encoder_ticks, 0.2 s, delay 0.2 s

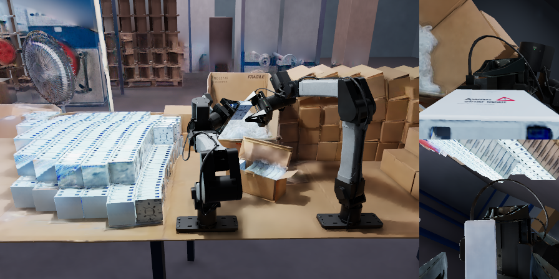R joints 28 94 84 -32 -67 105, 277 85 304, -17 95 -26, -78 -30 -55, 66. L joints 9 31 25 16 50 -62, 241 140 317, 74 -67 10, -45 -38 81, 85. Camera -912 252 664, 93 -3 -37, -3 -100 0
2361,3120,3002,1679,1285,3237,66,2147,2406,2327,2232,2619,1347,85

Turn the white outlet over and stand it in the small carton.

2361,3126,3012,1672,1279,3234,67,2147,2406,2327,2232,2619,1347,44
